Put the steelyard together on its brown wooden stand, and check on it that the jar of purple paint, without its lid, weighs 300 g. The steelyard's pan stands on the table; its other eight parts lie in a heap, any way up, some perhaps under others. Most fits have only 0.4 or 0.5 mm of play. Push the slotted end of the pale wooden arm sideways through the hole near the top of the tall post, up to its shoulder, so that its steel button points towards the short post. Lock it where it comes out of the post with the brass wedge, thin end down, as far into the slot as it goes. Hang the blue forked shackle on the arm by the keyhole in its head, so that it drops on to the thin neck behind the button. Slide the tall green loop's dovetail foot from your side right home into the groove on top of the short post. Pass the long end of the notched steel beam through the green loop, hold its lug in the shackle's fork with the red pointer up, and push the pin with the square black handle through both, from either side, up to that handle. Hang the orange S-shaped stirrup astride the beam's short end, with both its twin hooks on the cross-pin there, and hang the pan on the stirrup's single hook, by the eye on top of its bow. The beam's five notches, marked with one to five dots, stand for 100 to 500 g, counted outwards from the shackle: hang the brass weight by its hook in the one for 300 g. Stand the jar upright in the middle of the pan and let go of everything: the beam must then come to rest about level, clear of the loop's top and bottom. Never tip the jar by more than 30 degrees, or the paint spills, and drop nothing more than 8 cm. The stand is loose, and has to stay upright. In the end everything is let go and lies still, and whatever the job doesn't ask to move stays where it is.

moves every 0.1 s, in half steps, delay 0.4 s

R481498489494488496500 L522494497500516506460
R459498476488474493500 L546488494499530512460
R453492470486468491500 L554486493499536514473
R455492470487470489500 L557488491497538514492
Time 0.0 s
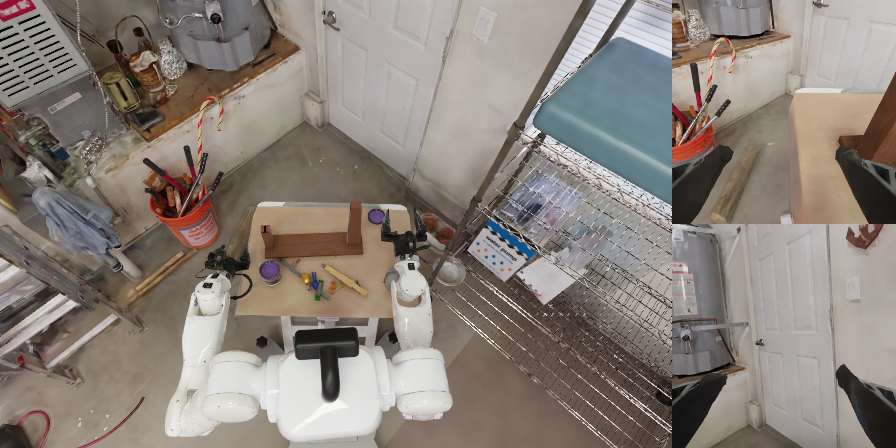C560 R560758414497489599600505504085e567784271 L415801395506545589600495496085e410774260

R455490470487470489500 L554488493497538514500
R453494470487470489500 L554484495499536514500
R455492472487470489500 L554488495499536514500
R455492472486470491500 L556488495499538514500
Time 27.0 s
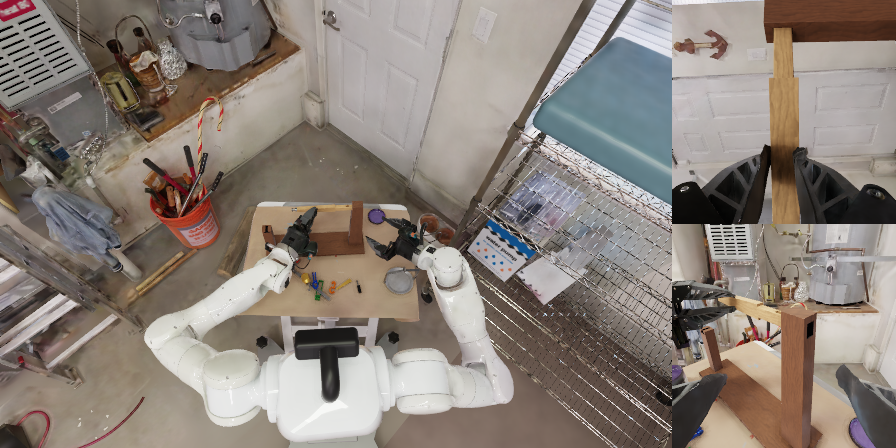C560 R535755394430530565568500573085e605761280 L487755409545499589498600502020e397752303

L500500500
hold
hold
hold
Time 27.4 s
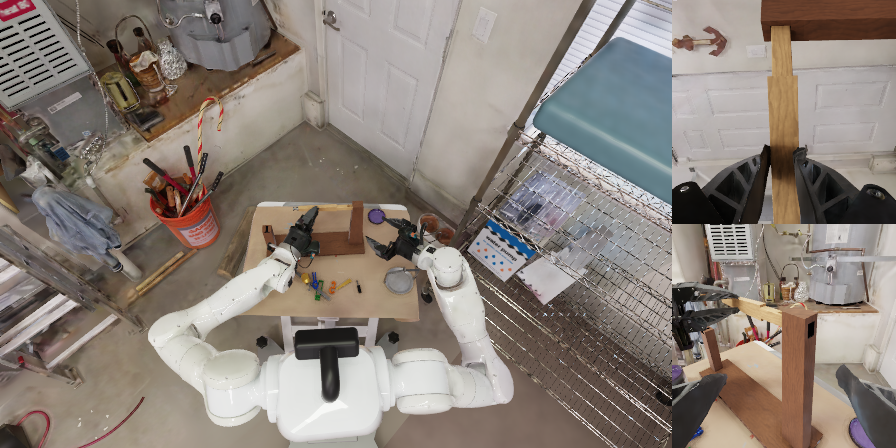C560 R535755394430530565568500573085e605761280 L488755410544499590498600502020e398753304

L502496500498500502490
L502494500494500502490
L502494500
L504494498
L504496494504500500490
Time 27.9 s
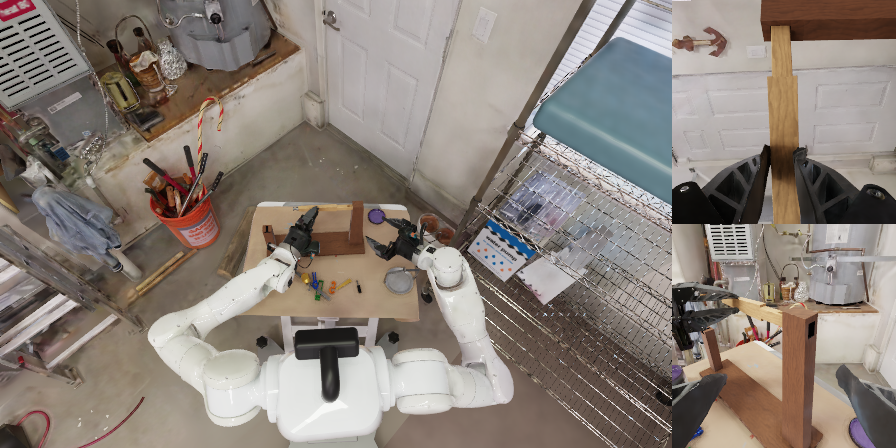C560 R535755394430530565568500573085e605761280 L488755410544500590498600501020e398752304

L506496490
L509496488506502500490
L511496488508502500490
L510498490
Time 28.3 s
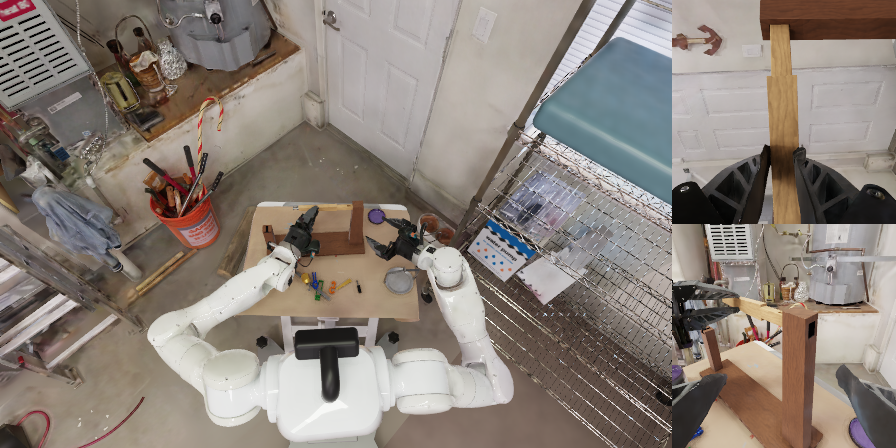C560 R535755394430530565568500573085e605761280 L488755410544502590497600499020e398752304

L510500492
L512498497498502500490
L516498501494504500490
L516498501
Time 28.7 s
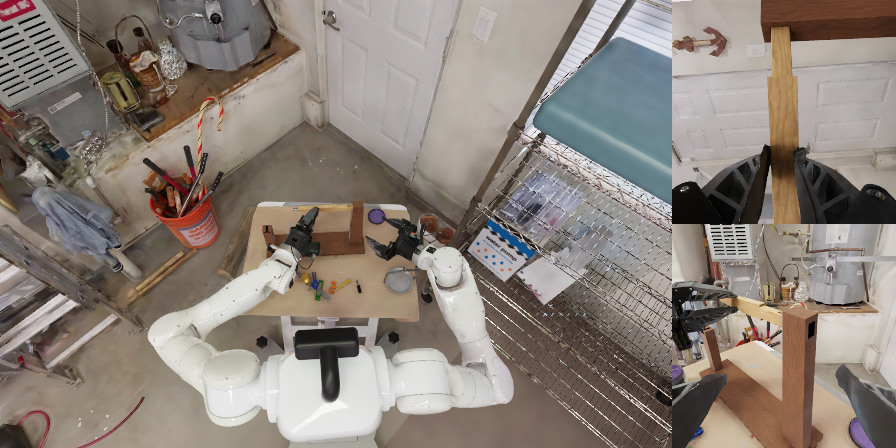C560 R535755394430530565568500573085e605761280 L488755409543498590496600503020e398752304

L512496499
L508496498
L506496498
L506496498
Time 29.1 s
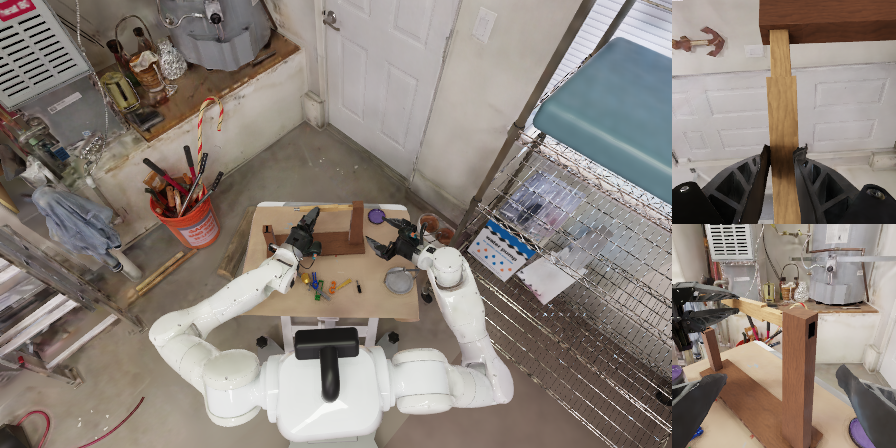C560 R535755394430530565568500573085e605761280 L489755410543500590496600501020e399752305

L506496498
L504496498
L504498498
L504498498
L502498498
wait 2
L506498500
L512498501
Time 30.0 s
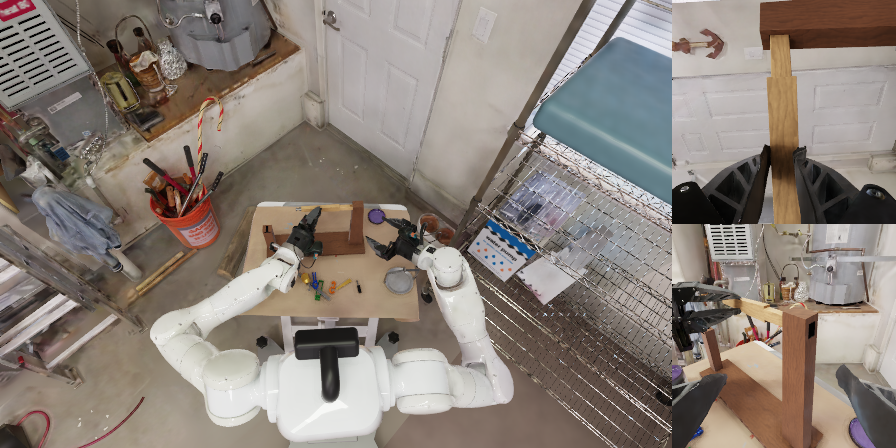C560 R535755394430530565568500573085e605761280 L490755410544501590496600501020e400753305

L514498503
L510500504
L510500504
L508500504
L508500504
L510500504
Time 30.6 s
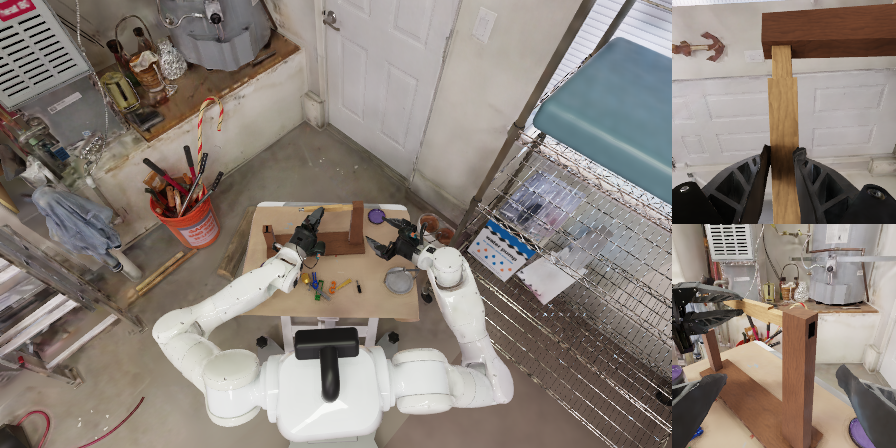C560 R535755394430530565568500573085e605761280 L493755410545501589497600501020e401753306

L508500504
L508500504
L508500504
L508500504
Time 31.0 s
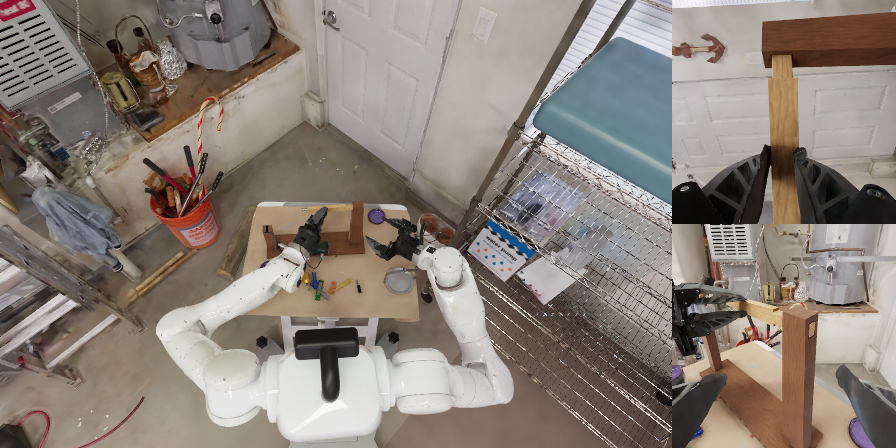C560 R535755394430530565568500573085e605761280 L495754410545500589497600501020e402754308

L508500504
L510500504
L508502504
L508502504
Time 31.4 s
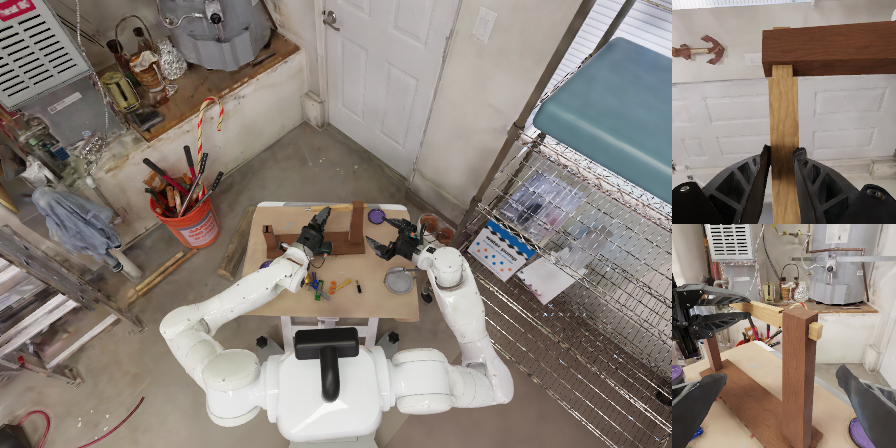C560 R535755394430530565568500573085e605761280 L498754410545500589497600501020e404755309

L510502504
L508500504
L504502504
L500500500
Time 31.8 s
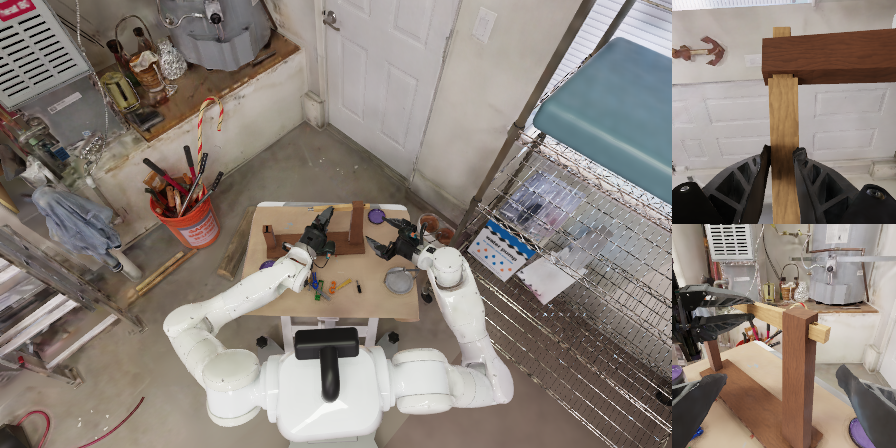C560 R535755394430530565568500573085e605761280 L500754410545500589497600501020e406755310

hold
hold
hold
L500500500500500500514
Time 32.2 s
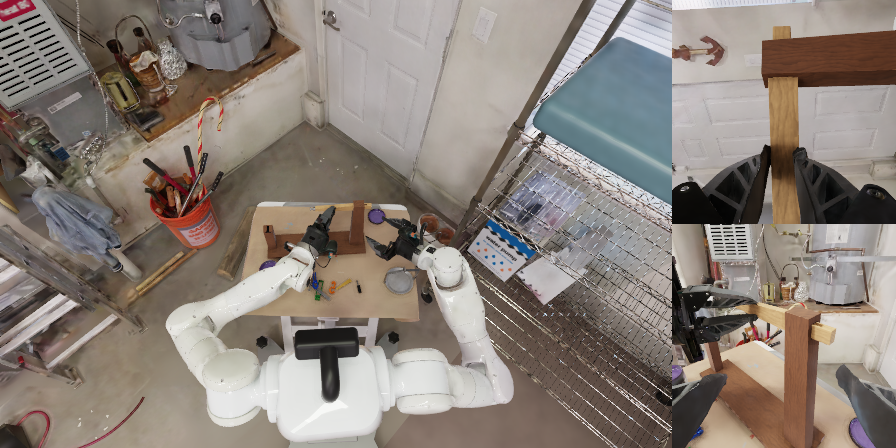C560 R535755394430530565568500573085e605761280 L501754410544500590497600501020e407756311

L500500500500500500513
L500500500500500500511
L498502502
L498502502
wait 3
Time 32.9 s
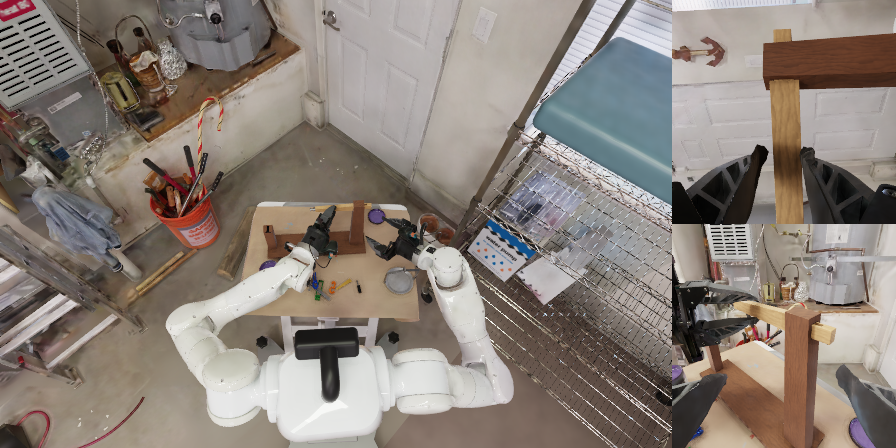C560 R535755394430530565568500573085e605761280 L502754410545500589497600501031e407756311

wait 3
R496514498488510499461 L489500479
R492526494476520501461 L478500459
R485526485472522503474 L471500445496500496500
R485524485474522503492 L467500440494500494500
R485522487474522503500e479518511 L462502454485502483500
R485524489474522505500e517480515 L458506468475502475500
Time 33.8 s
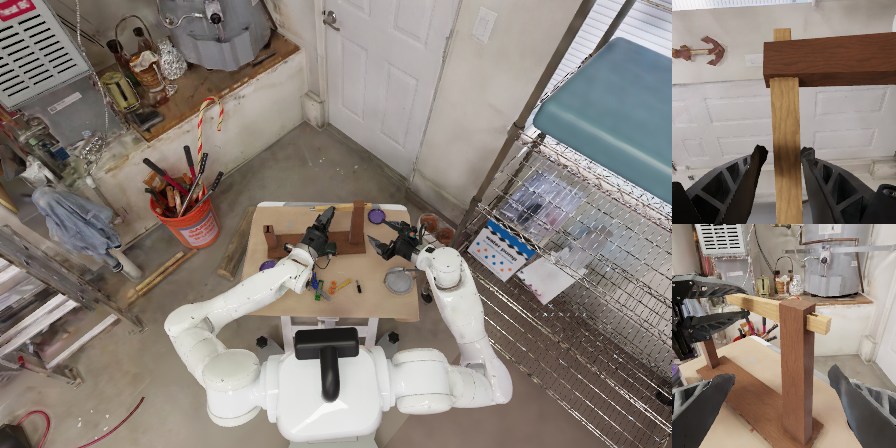C560 R536758394434535567572505569062e604762280 L500754408544500590497600501031e405755310

R489528487472520501500 L455502478475500473500
R489532485472520501500 L459500480475498473500
R487528487474520501500 L459502480475498473500
R487530487472522501500e496496536 L461500480475500473500
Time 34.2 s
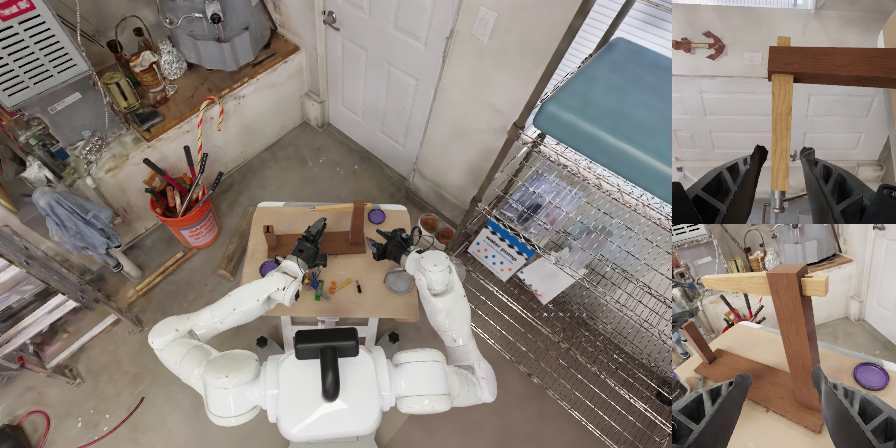C560 R534764391445547569583520553045e598768281 L493756398545504589506600492031e398754301

R487528487472522501500e506482540 L459504482473500473500
R489528487472522501500 L459500482475500471500
R488528489472522501500 L459502482475500473500
R488530489472522501500e508472546 L457504482475500473500
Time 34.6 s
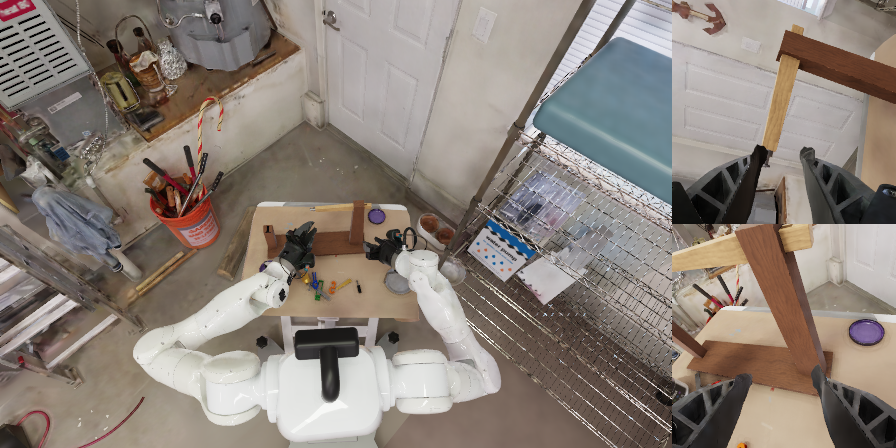C560 R532770389456561565590530533045e600765286 L485757394546512588525593474031e392751292

R487530489472520503500e512466547 L457502482475500473500
R494532490472522501500 L459504482475498475500
R492532490472522501500 L459502482475498475500
R487530489472522503500e488484545 L461504482475500473500
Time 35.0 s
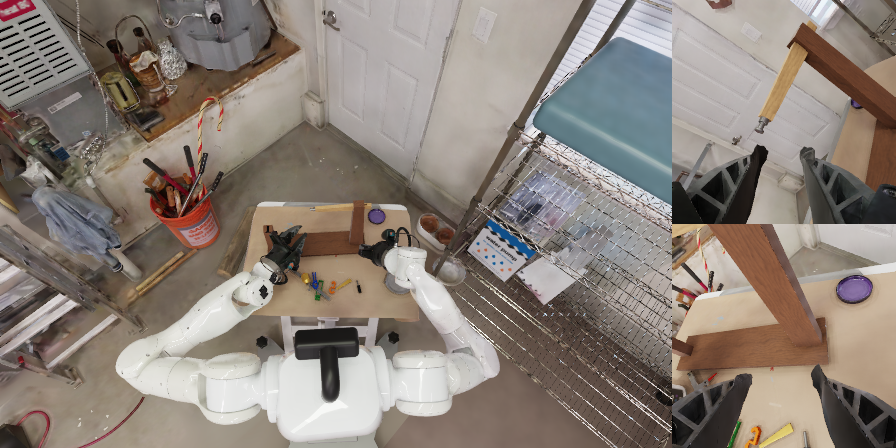C560 R530776386465574558593536510045e600762295 L477758391550519585544579457031e387745284

R488530489472522503500e494474546 L459506484475500475500
R496532490470522499500 L455508484473500475500
R492532490470524501500 L455506484473500475500
R488530491472524501500e502452546 L455508484473498475500
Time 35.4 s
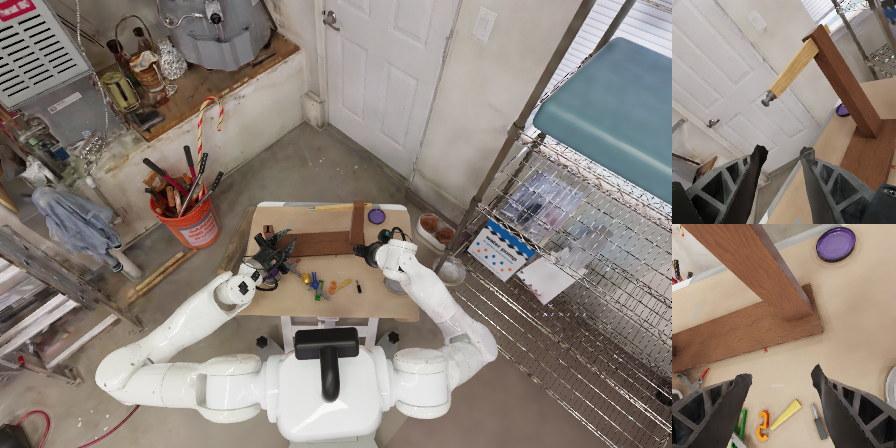C560 R528783384473584546592537487045e599759303 L469759387554524581558559444031e382735278

R494530490472522499500e504450542 L457508484473498475500
R496530492472522499500 L457510484473500475500
R494532490470524501500 L455510484473500475500
R490532490470524501500 L455510484473498473500
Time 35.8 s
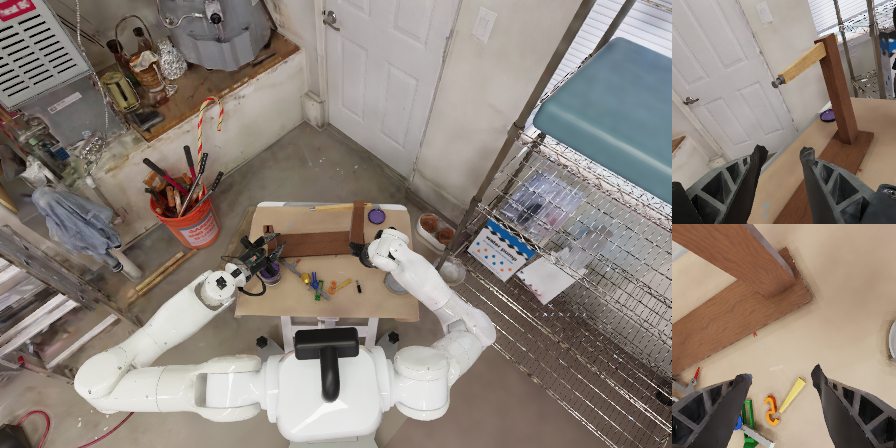C560 R526789381478592531587533464045e597754312 L461760383559528576568534434031e379723273

R494532492472522501500 L472508491485498485500
R492530490472522501500 L488506497
R496518494482514499500e495476520 Le502490504
R496516496486512499500
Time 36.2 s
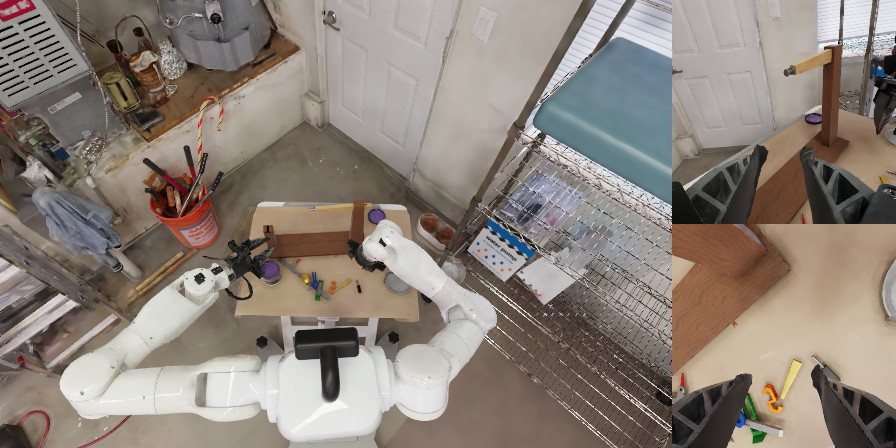C560 R525795379481597514579524443045e596746319 L453761380565529570572506431031e379713270

R496518494484514501500
R494520492482514501500
R496512496488508499500
R498510498490508500500
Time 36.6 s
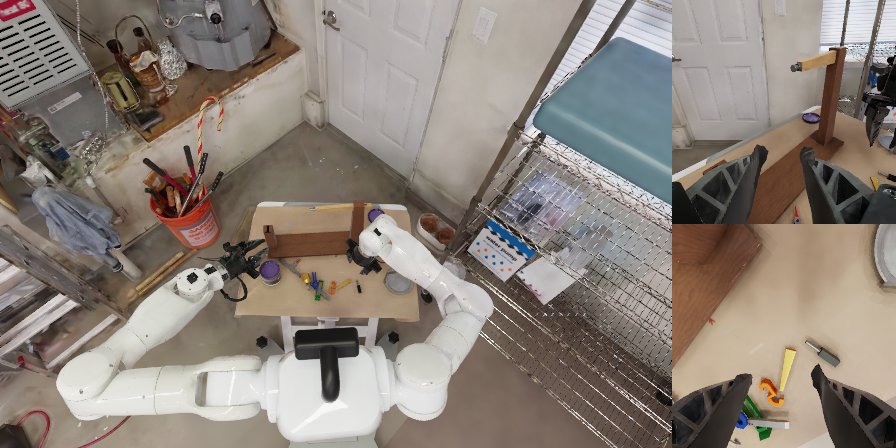C560 R523800377481598501571514431045e594743324 L450762379566530569572500431031e379710270

R496510496488510501500
R494514494486510501500
R494514494488510499500
R496512496490508500500
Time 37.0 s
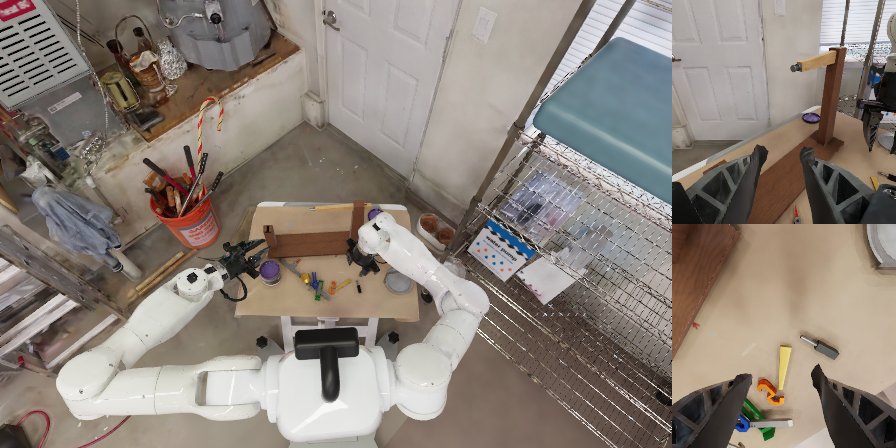C560 R523803376481598493565507424045e592743326 L450762379566530569572500431031e379709270

R498506498494504500500
hold
hold
hold
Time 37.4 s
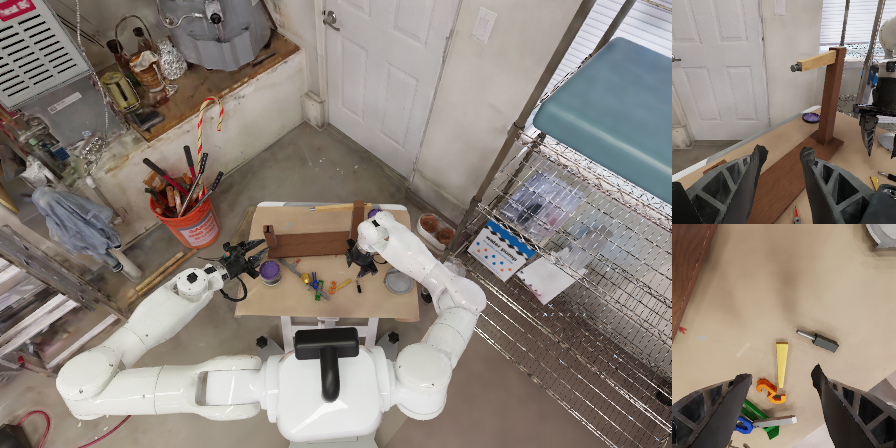C560 R522806375479597486559501419045e590742327 L450762379566530569572500431031e379709270

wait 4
R496522498500500500488
R494540496500500500488
R494542494500500500493
R496534496
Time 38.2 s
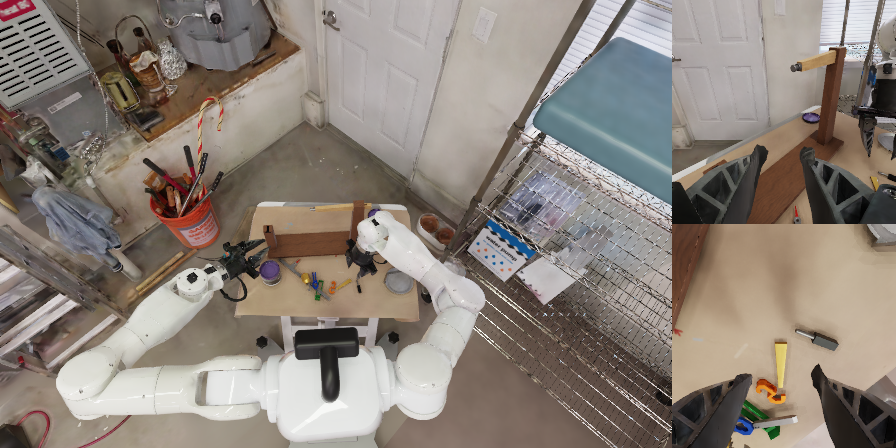C560 R522806375479597484558499419045e589742328 L450762379566530569572500431031e379709270

R496528496
R496526496
R496518498
R496516498
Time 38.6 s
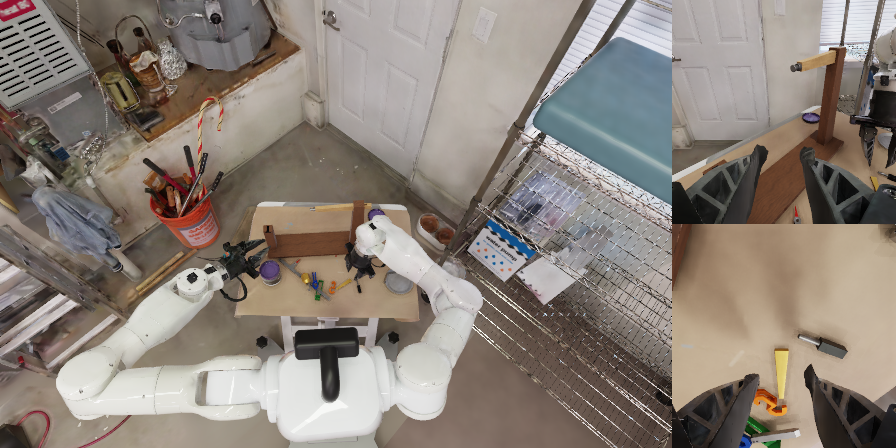C560 R520812374479597485558500418034e588744327 L450762379566530569572500431031e379709270

R498516498
R498518496
R498518498
R496516498
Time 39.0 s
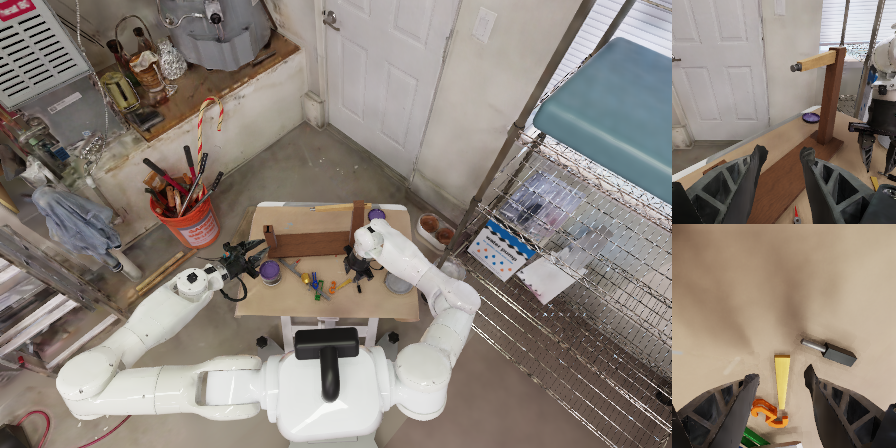C560 R520816374479597485558500418034e588746327 L450762379566530569572500431031e379709270

R498510498
R500504498
hold
hold
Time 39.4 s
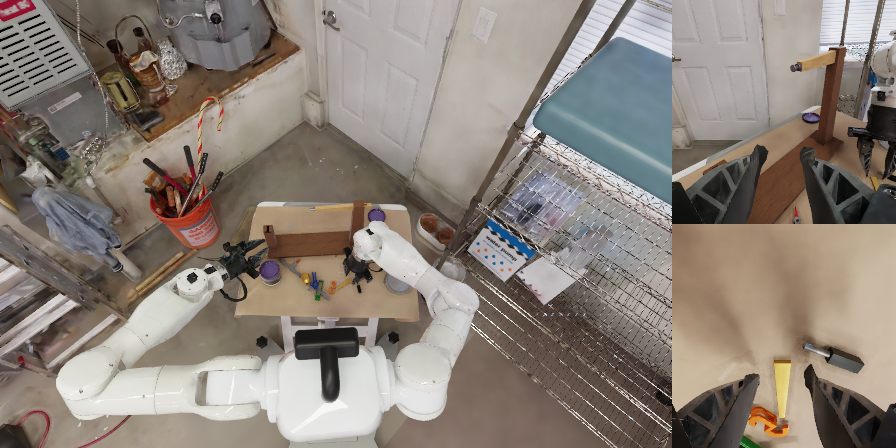C560 R519819373479597485558500418034e587747327 L450762379566530569572500431031e379709270

R500502500500500500466
R500502500500500500466
R500500500500500500480
R500500500500500500489
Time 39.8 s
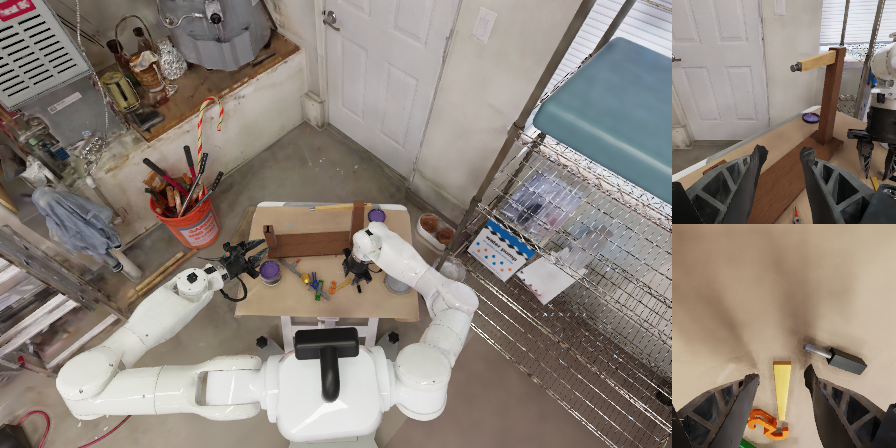C560 R519820373479597484558499418034e587747327 L450762379566530569572500431031e379709270

R500500500500500500489
R500500500500500500489
hold
hold
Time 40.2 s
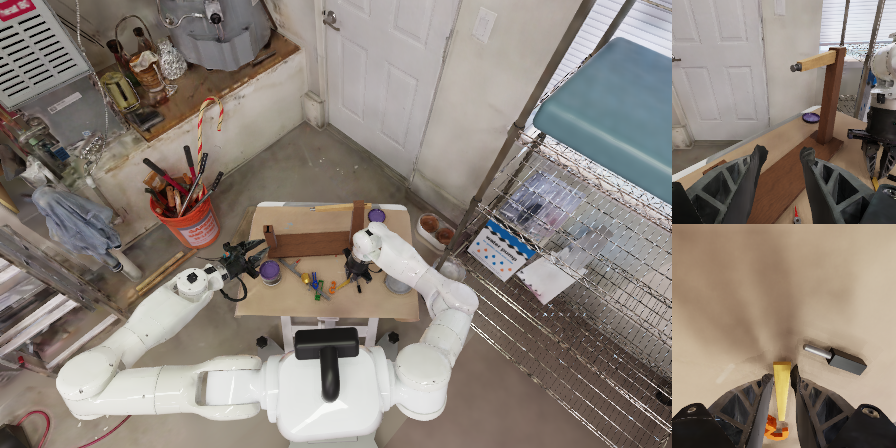C560 R519820373479597484558499418012e587747327 L450762379566530569572500431031e379709270

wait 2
R500488500
R500474500
R502464502
R502462504
R500462504
R500462504
R500476502
R502490502
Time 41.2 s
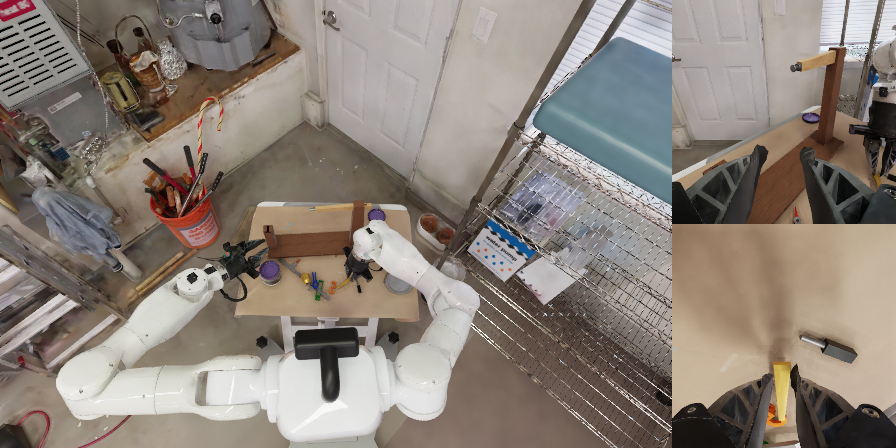C560 R519816373479597484558499419012e588746327 L450762379566530569572500431031e379709270

hold
hold
hold
hold
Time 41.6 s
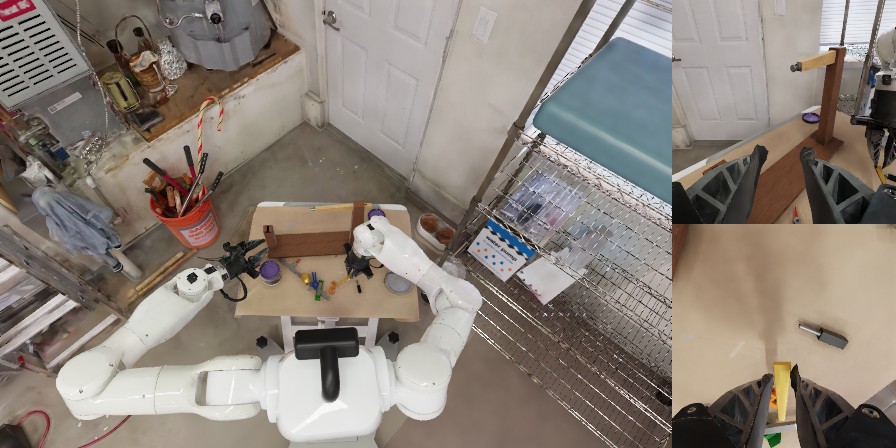C560 R519810373479597485558500419012e588744327 L450762379566530569572500431031e379709270

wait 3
R503476512512494495490
R507454524527486489490
R507440530533482488490
R507442526531482485490
R507442526529484485490
R507442526529484485490e513448511
R509442528531484485490e516442509
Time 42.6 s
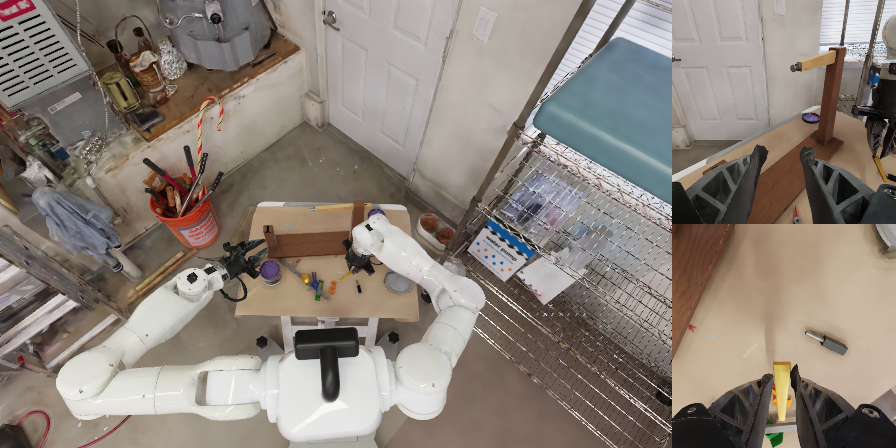C560 R520804377484599495563506422012e590741328 L450762379566530569572500431031e379709270

R511442531531482485490
R509444528531482485490
R509444526531482485490
R507444524531482485490e512448501
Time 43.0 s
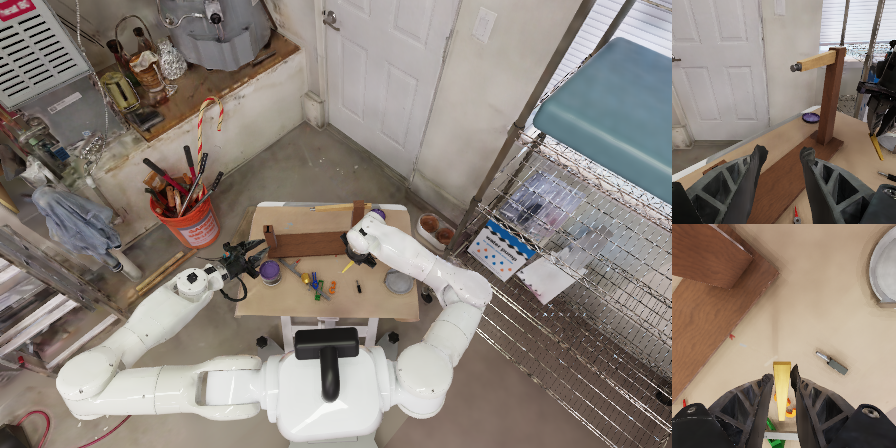C560 R522792382494599515572514432012e592733330 L450762379566530569572500431031e379709270

R507442526529484485490e512440499
R509440528531484485490
R509442530531482485490
R507444526529482485490
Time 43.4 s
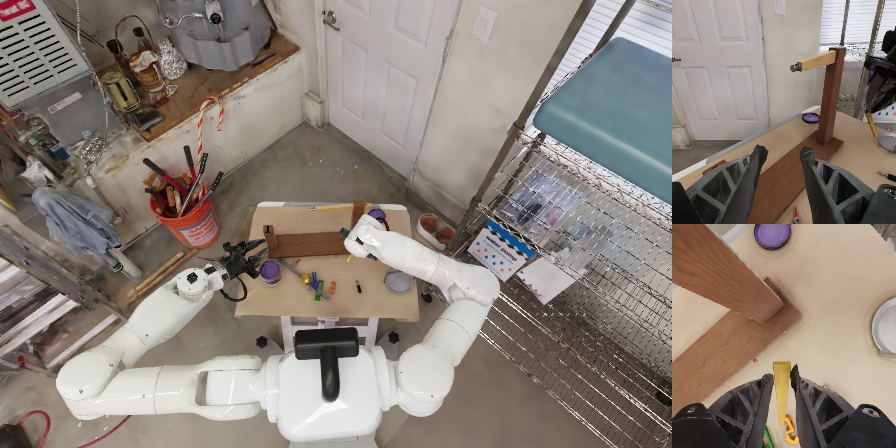C560 R524781388501593536581520445012e594725330 L450762379566530569572500431031e379709270

R507442528529484487490e513454489
R507442526531482487490e515452487
R511442529531484485490
R507446524529484485490
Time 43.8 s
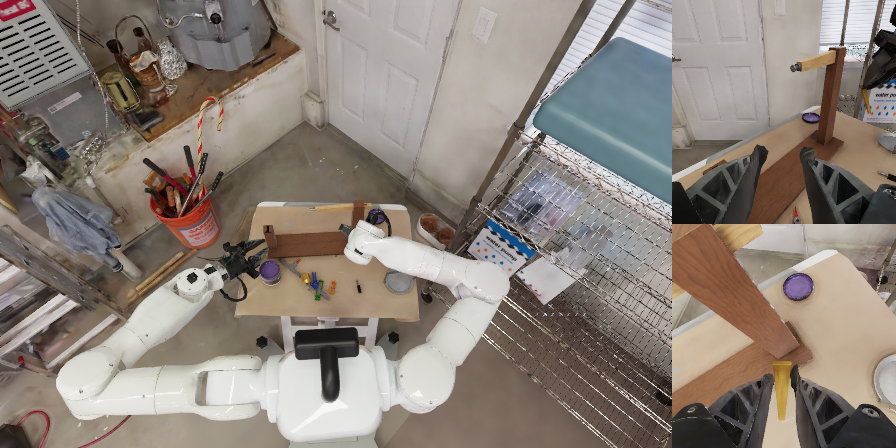C560 R526769394505583555589521460012e596717329 L450762379566530569572500431031e379709270

R507442526531484485490
R507442526531482485490
R507444526529482485490e517478479
R507444526529484485490e517480479
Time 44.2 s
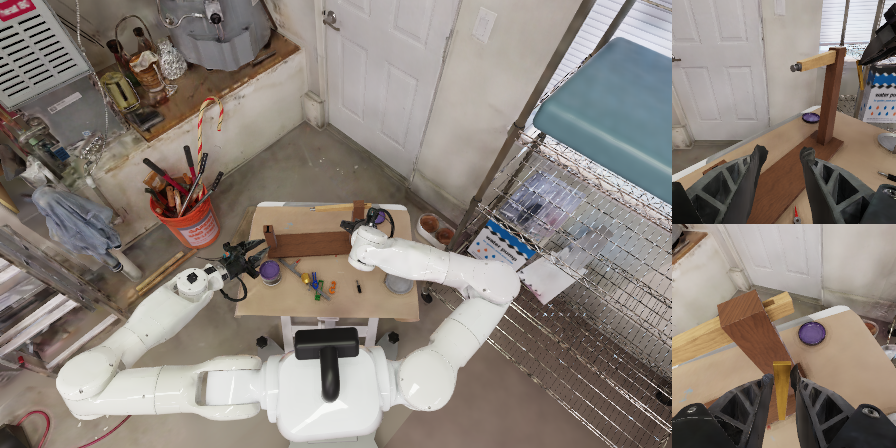C560 R528757400505569573595520475012e599710327 L450762379566530569572500431031e379709270

R509444526529484485490
R507446526529484485490
R509446526529484485490
R501472518523488489490
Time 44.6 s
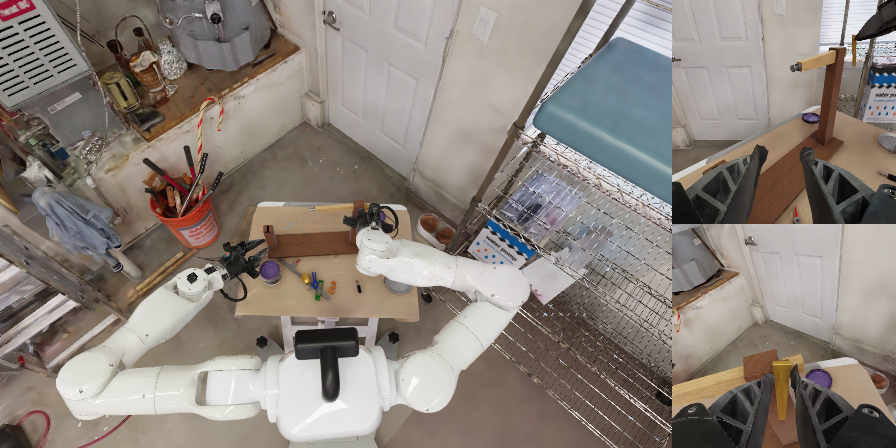C560 R529744406501551586599513491012e603707323 L450762379566530569572500431031e379709270

R499498512514492493490
R492512508508492494490
R498508504504496498490
R500506502
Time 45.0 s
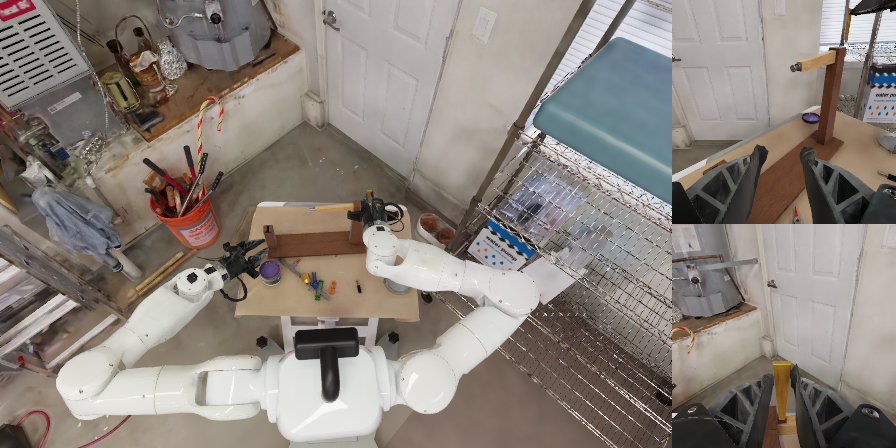C560 R531733412496531595600504503012e606706319 L450762379566530569572500431031e379709270

hold
hold
hold
hold
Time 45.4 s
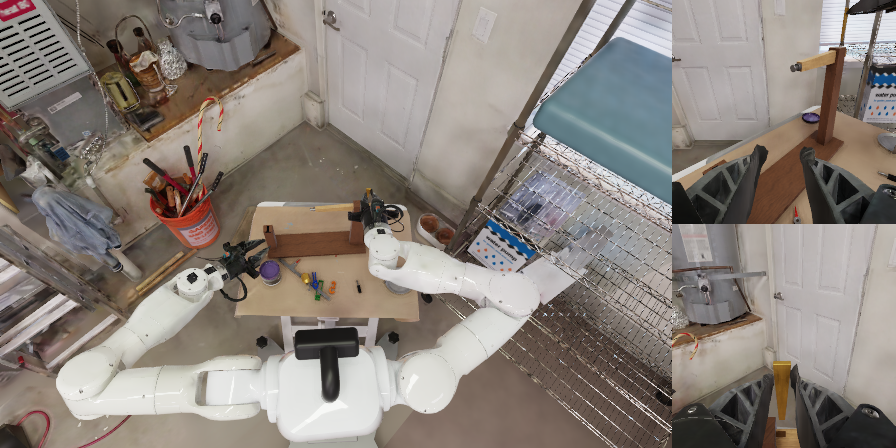C560 R530734413493526596600501508012e607707318 L450762379566530569572500431031e379709270

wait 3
R498506498
R498512498
R498514496
R496512496
R496514494
R496512496
R498508496
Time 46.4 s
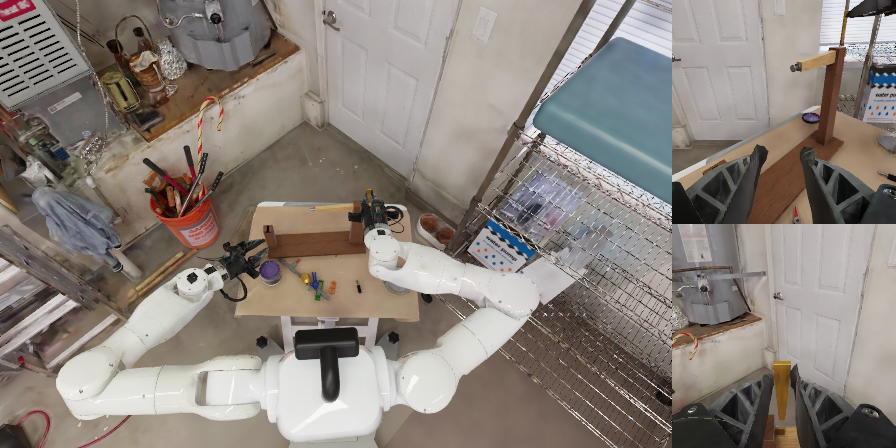C560 R530735414493526596600501507012e607708318 L450762379566530569572500431031e379709270

hold
hold
hold
hold
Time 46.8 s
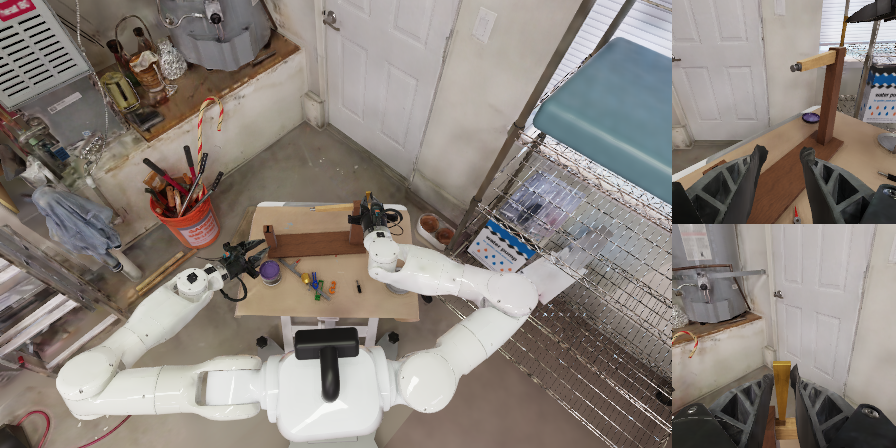C560 R530737413493526596600501507012e607708318 L450762379566530569572500431031e379709270

R498502498
hold
R498506498
R498506498
R498508498
R498508500
R500506500
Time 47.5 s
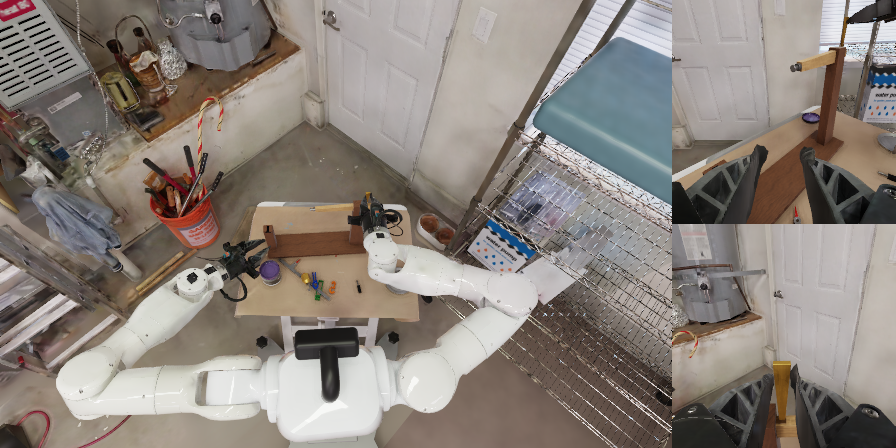C560 R530738413493526596600501507012e607708318 L450762379566530569572500431031e379709270

R500504500
hold
hold
hold
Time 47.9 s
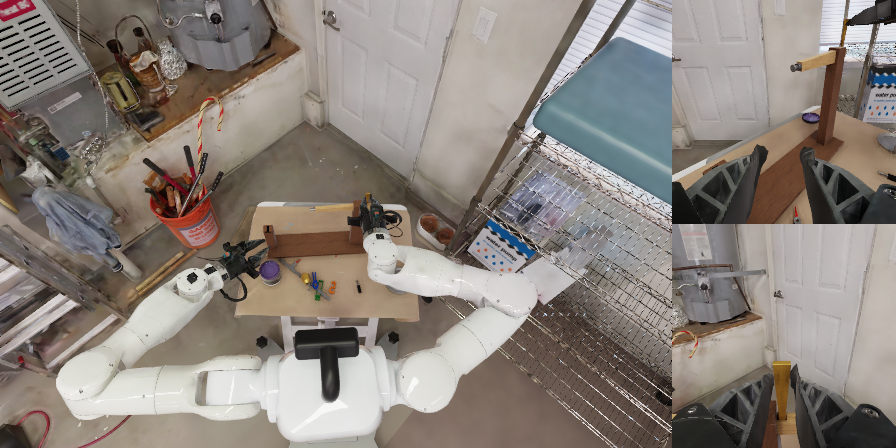C560 R530739412493526596600501508012e607709319 L450762379566530569572500431031e379709270

R500506500
R500512500
R500514500
R500514500
R500514500
R498514502
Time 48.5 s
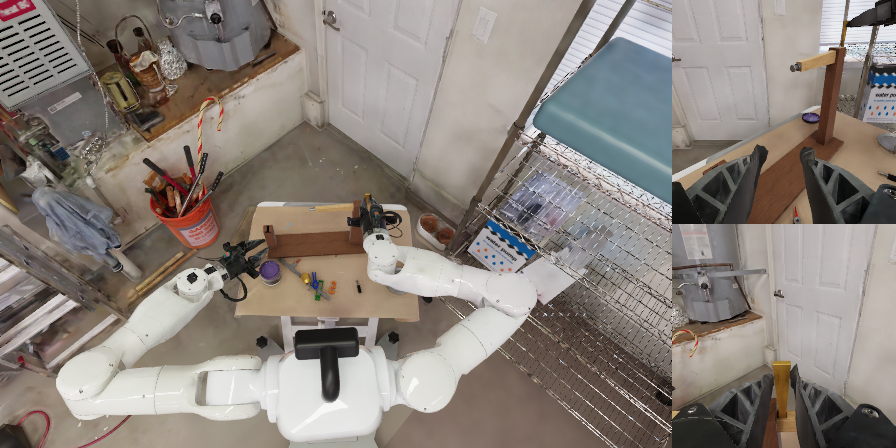C560 R530740412492526596600501508012e607709319 L450762379566530569572500431031e379709270

R498514502
R500514500
R500512500
R500512500
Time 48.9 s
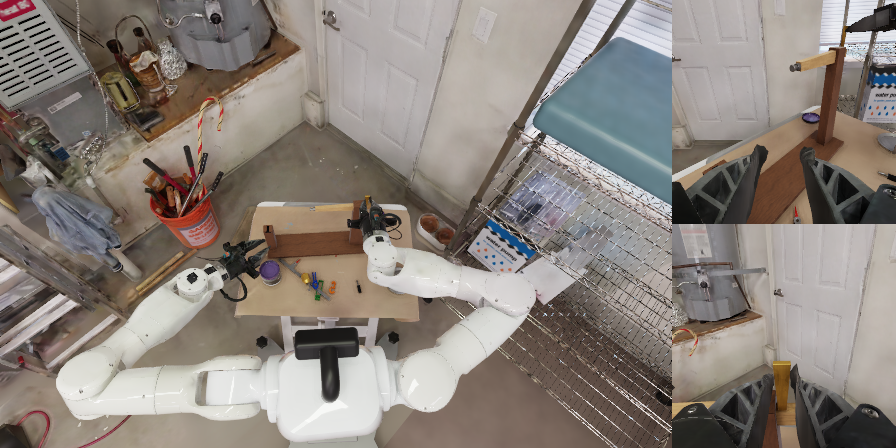C560 R530742412492526596600501508012e607710319 L450762379566530569572500431031e379709270

R500514500
R500514502
R500514502
R500514500
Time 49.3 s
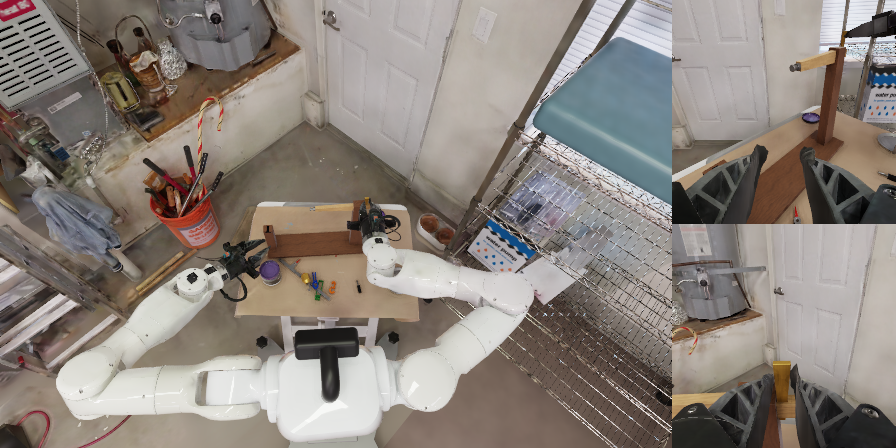C560 R530745412492526596600501508012e606711319 L450762379566530569572500431031e379709270

R500516500
R500516500
R500500500500500500490
hold
